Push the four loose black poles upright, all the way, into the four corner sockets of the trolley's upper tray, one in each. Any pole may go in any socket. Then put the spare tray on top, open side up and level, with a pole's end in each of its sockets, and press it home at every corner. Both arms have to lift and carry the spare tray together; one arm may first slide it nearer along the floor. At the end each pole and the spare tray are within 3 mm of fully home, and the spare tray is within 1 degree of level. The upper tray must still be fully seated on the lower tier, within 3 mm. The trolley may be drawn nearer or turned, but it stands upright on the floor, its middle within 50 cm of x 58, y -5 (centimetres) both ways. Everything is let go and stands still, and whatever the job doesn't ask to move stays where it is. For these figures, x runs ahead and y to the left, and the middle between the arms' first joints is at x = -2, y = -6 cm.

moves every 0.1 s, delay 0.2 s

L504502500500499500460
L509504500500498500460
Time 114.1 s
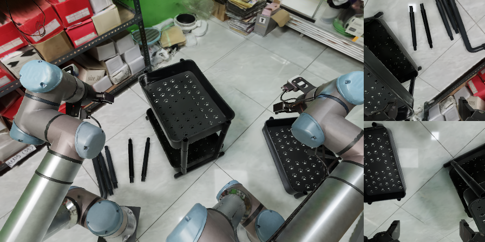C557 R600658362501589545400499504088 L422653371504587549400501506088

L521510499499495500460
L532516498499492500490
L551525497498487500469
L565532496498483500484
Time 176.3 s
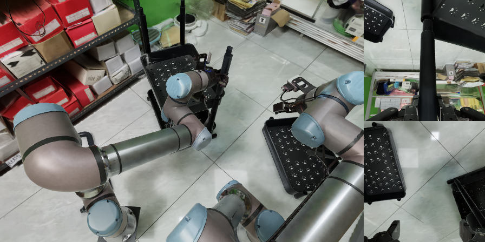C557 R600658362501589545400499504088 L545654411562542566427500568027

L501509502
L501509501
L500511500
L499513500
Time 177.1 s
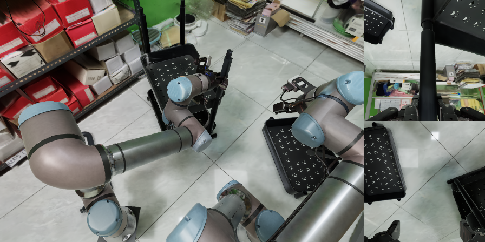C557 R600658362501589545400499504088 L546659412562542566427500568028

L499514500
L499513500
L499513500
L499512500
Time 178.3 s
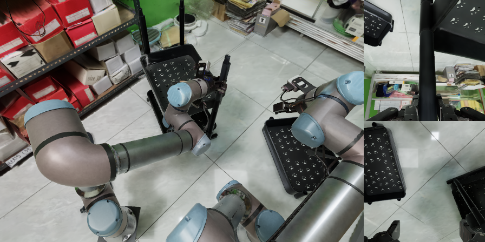C557 R600658362501589545400499504088 L546665412562542566427500568028

L500502500
L500502500499500500522
L500502500499500500522
L500502500499500500522
L500501500499501500522
L496498496500500500517
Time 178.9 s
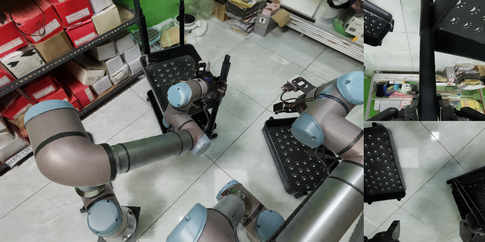C557 R600658362501589545400499504088 L546665412562542566427500568030

L492495493
L482488481
L473480471
L455481457498499500500
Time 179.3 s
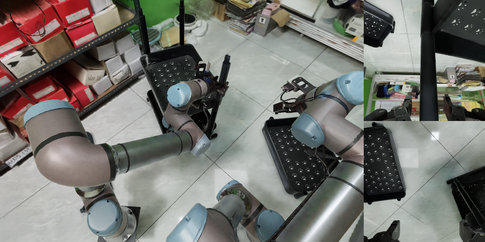C557 R600658362501589545400499504088 L546666411562542566427500569049

L440483447495497500500
L424502446489494501500
L413520449485491501500
L406538454481489502500
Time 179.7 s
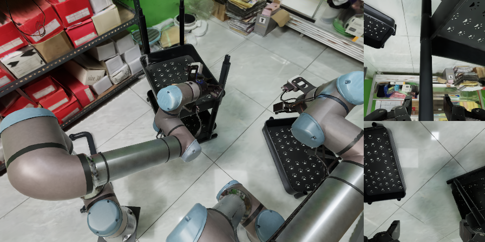C557 R600658362501589545400499504088 L535661402562544566427501568049

L401549458478487502500
L400555460476486502500
L399558461476485502500
L399560462475485502500
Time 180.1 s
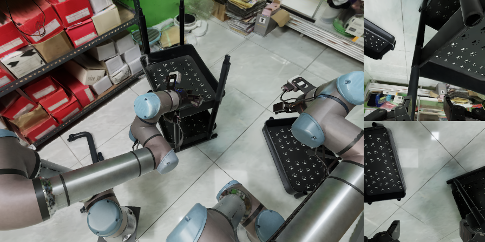C557 R600658362501589545400499504088 L513669392555554563421509561049

L400560462475485502500
L401562461475485502500
L402564461474485502500
L404566460474484502500
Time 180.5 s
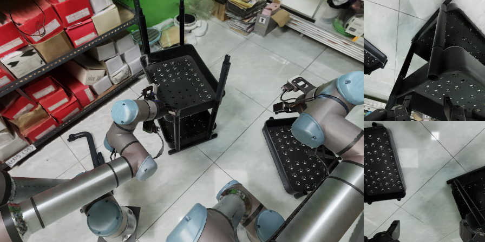C557 R600658362501589545400499504088 L492681385547567558415517550049

L406569460473484502500
L409572460472483502500
L411574460471483503500
L414577460470483503500
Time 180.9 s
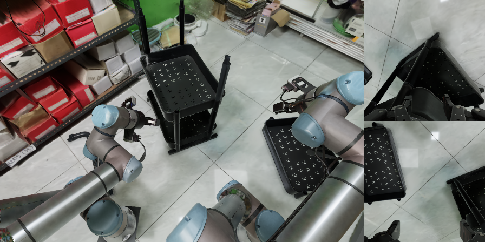C557 R600658362501589545400499504088 L465699375537581546408524532049

L416580460469482503500
L419582460468482503500
L421584460468482503500
L423586460468482503500
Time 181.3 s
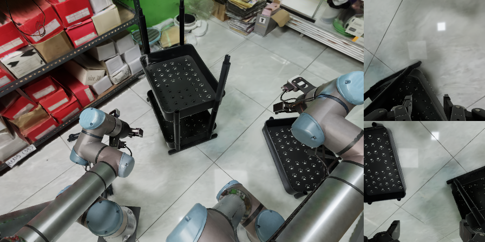C557 R600658362501589545400499504088 L444718367528591529404526512049

L425587460468482503500
L425588460467481502500
L426588460467481502500
L426587461467481503500
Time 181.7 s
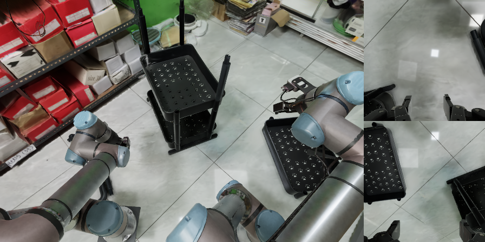C557 R600658362501589545400499504088 L424738359522597507403522490049

L426587461467482503500
L430584462469483503500
L433580463471484503500
L449575466476487502500
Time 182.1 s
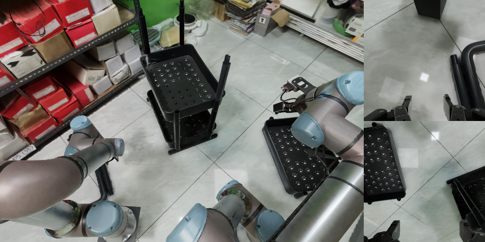C557 R600658362501589545400499504088 L406760350519597483406513470049

L463571468481489502500
L479562473488493501500
L491553478493496501500
L498540483497498500500
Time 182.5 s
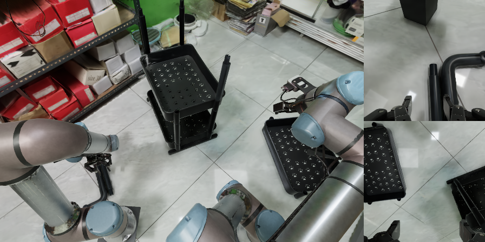C557 R600658362501589545400499504088 L394776343519592467409504458049

L501530487
L501519492
L501511495
L500506498
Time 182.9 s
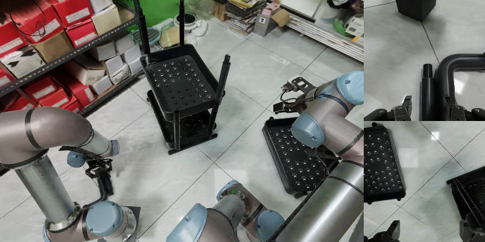C557 R600658362501589545400499504088 L391789338520590462411501455049

L500503499
hold
hold
hold
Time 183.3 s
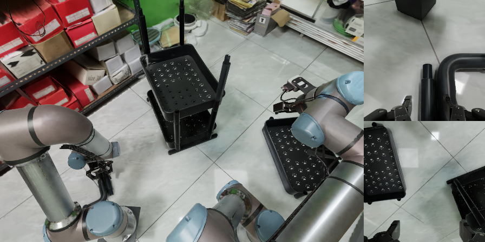C557 R600658362501589545400499504088 L392791337520590462411501455049

hold
L503498496
L506497492
L516492479
L524487469
L534483458500500501500
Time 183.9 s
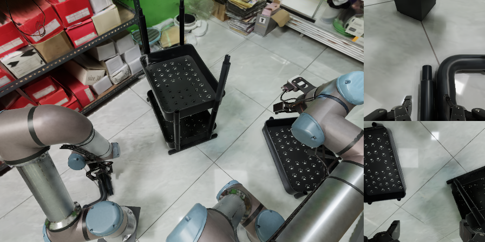C557 R600658362501589545400499504088 L392791336520590462411501455049

L540480449
L539487450500501502500
L537494452
L527510464
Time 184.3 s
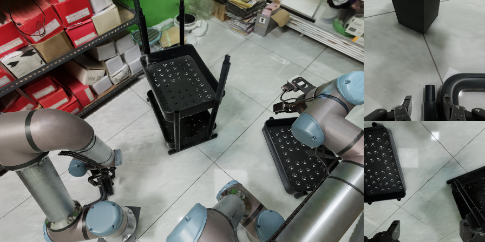C557 R600658362501589545400499504088 L399787327520590462411500455049

L519523476
L511530486
L506534492
L503532496
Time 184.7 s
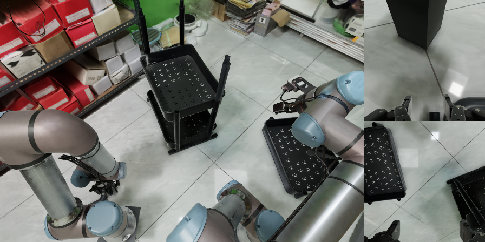C557 R600658362501589545400499504088 L406789317518591462411499455049

L502529498
L501526500
L500524502
L498518506
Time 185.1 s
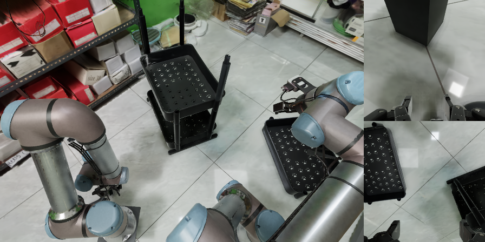C557 R600658362501589545400499504088 L407796315518591462411499455049

L496512509
L494507511
L493504513
L493502514
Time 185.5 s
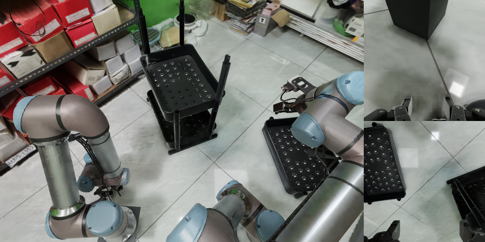C557 R600658362501589545400499504088 L406801316518591462410499455049

L494501515
L495500517
L496499519
L497499520
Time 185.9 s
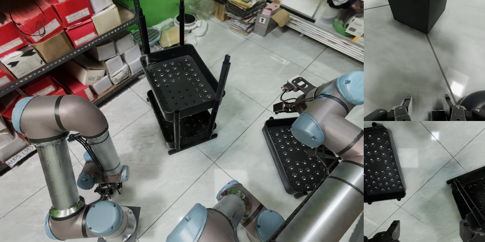C557 R600658362501589545400499504088 L405802319518590461410499455049

L498499521
L500499522
L502499523
L505499525
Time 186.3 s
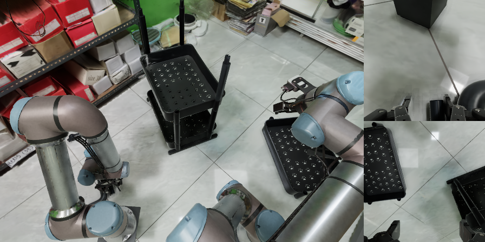C557 R600658362501589545400499504088 L404802323518590461410499455049

L509499527
L511499529
L513499530
L511493527
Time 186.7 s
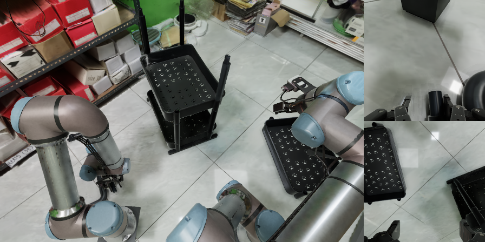C557 R600658362501589545400499504088 L406802329518590461411499455049

L509487525
L501474521
L495463518
L480465526501497500500
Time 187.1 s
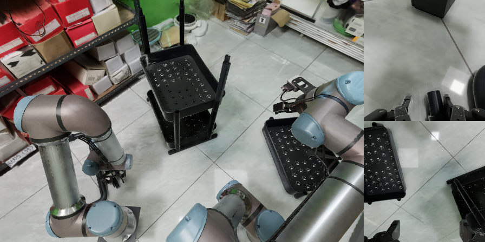C557 R600658362501589545400499504088 L408801335518590461411499455049

L467470535501494500500
L453479547500491500500
L443486556500489500500
L442491558500489500500
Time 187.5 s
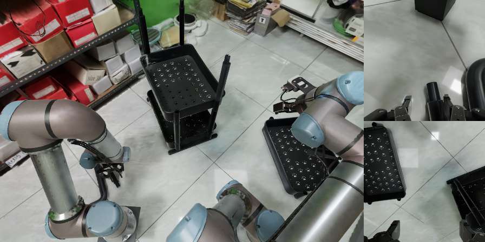C557 R600658362501589545400499504088 L406794340519591462411499454049

L443495555500489500500
L450497548500490500500
L457498541500492500500
L467498531500494500500
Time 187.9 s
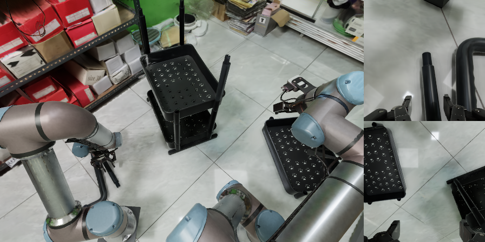C557 R600658362501589545400499504088 L394791354522591464415499447049

L476499523500495500500
L485499514500497500500
L491499508
L496499504
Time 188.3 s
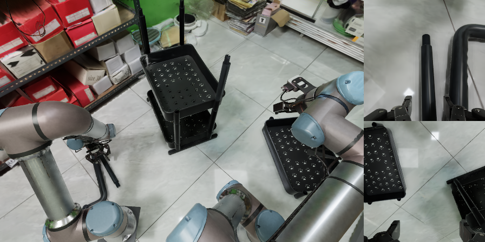C557 R600658362501589545400499504088 L384791364525591466419500441049

L498499502
hold
hold
hold
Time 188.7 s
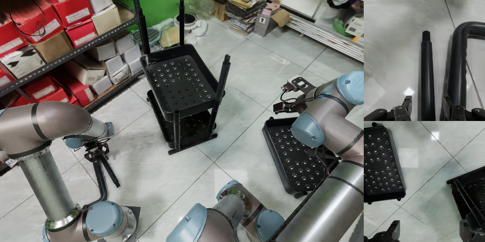C557 R600658362501589545400499504088 L383790366525591466420500440049

L503503498
L506505496
L510510493
L514513491
L514516490500499499500
L513517490
L511519491
L510519492
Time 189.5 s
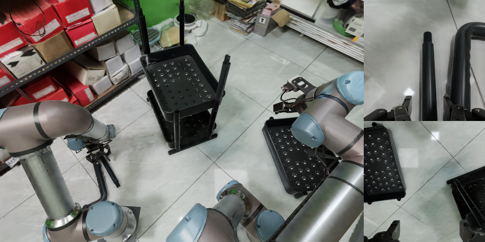C557 R600658362501589545400499504088 L385793364525591466420500440049

L509520492
L508520492
L507518493
L506515494
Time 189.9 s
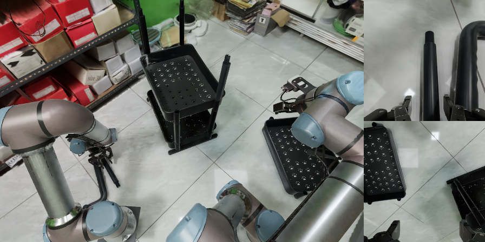C557 R600658362501589545400499504088 L387798362526590466421500439049

L504511496
L503507497
L502504499
L501502499
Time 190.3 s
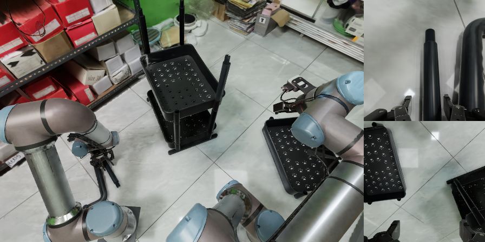C557 R600658362501589545400499504088 L388801360526590466421500439049

hold
hold
hold
R504503500500500500460 L501500500500501500460
R509507501500500500460 L501499500500501500460
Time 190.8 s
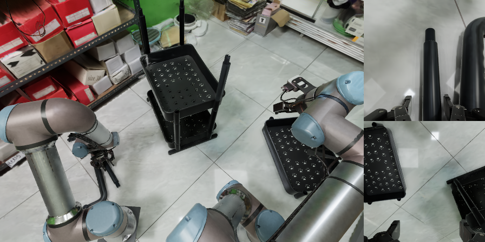C557 R600658362501589545400499504088 L388802360526590466421500439049

R522517502501499500460 L500499500500500500460
R533527504
R551541506503498500472 L500499500500500500464
R564552507503498500487 L500499500500500500473
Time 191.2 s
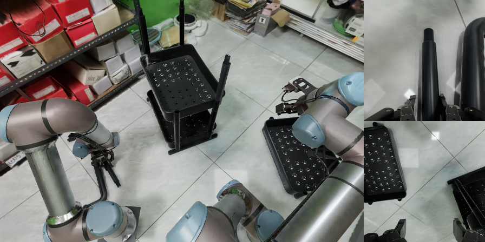C557 R602660362501589545400499504064 L389802360526590466421500439032

R576562508504497500500 L500493500500500500473
R584568508505497500500 L500488500500500500473
R589572508505497500500 L499472501
R591574508505497501500 L499458501
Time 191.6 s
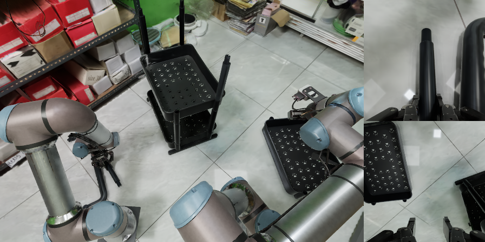C557 R617671363500588547400500502044 L389802360526590466421500439027

R592575508505497501500 L504437502502503500490
R592575508505497501500 L508420504504505499490
R592575508505497500500 L520407507508512497490
R592576509505497500500 L529400511512517496490
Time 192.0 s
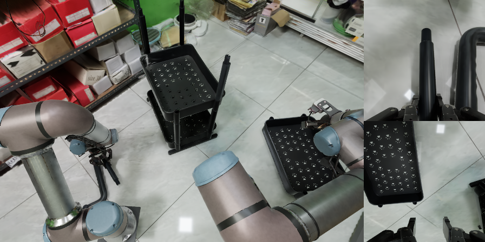C557 R639688365499586551400499499044 L389792360526590466420500440027

R592576509505497500500 L538396514515522494490
R592576509505497500500 L544395515518526493490
R593576509505497500500 L547394516519528493490
R593575509505497500500 L549394516520529493490
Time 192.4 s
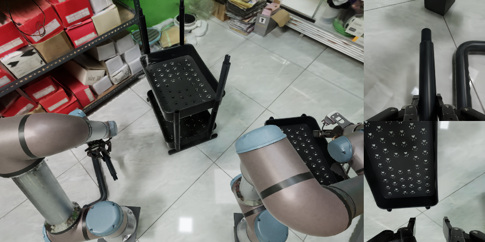C557 R661706366497584554400499497044 L395769362525592471413508451027

R593575509505497500500 L549394517520529493490
R593576509505497500500 L550393517520529492490
R593576509505497500500 L550393518520529492490
R593576509505497500500 L550393518520530492490
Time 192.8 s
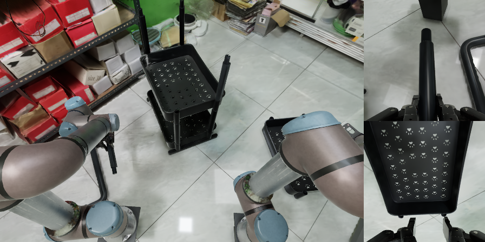C557 R683724368496582558400499494044 L406744366525595480405520475027

R593576509505497500500 L550393518520530492490
R593576509504497500500 L550392518520530493490
R585576508504497500500 L552393518521529492490
R578576507504497500500 L554394518522528492490
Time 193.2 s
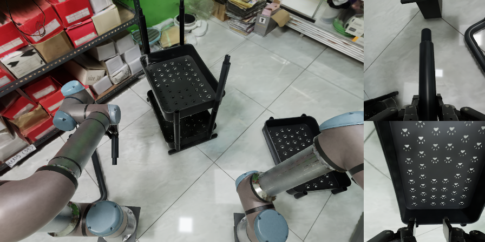C557 R706742369494579561400500491044 L418718370528595489404529502027

R561573506503498500500 L559398520525527491490
R547571504502498500500 L565401521528526491490
R531563503 L572407523533524490490
R519556502 L579412525536522489490
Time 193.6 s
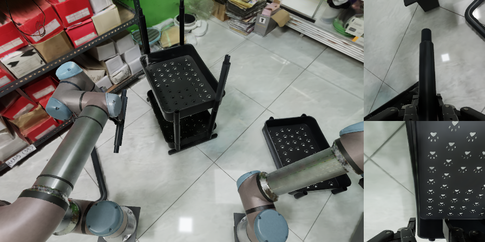C557 R725760370493577563401500489044 L431693374534594498410533530027

R511543501 L586419527540520487490
R506533500 L592425528543517485490
R503521500 L597433528545515484490
R502513500 L600438528547513482490
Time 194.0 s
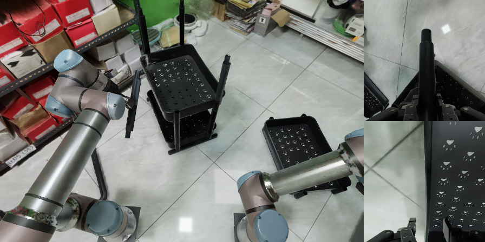C557 R731774371492577563401500488044 L450672380544588518422529555027

R501507500 L598444526545512482490
R501504500 L594448525544511482490
L581462520538509484490
L569476517532507486490
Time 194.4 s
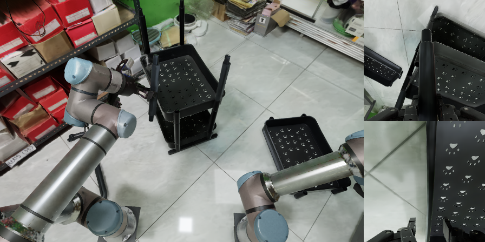C557 R731778371492577563401500488044 L474657387560569541433515572027

L548498511522505490490
L531514507514503494490
L517520503508502497490
L509521502504501499490
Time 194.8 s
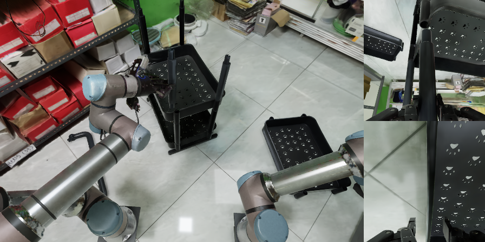C557 R731778371492577563401500488044 L491650390570547553439502579027

L504516501
L502510501
L501506501
L501503500
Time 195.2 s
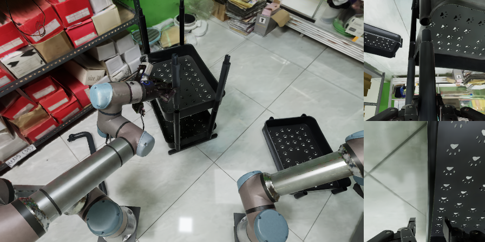C557 R731778371492577563401500488044 L494655391572543554440500580027

L501502500
hold
hold
hold
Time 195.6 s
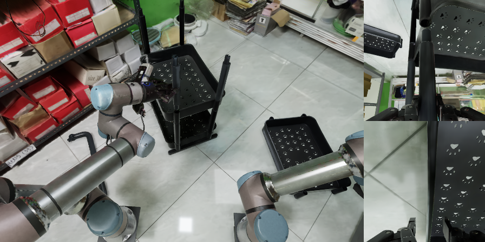C557 R731778371492577563401500488044 L494656391572543554440499580027

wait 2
L500503499
L499506498
L499508497
L498510497
L499511497
L499511498
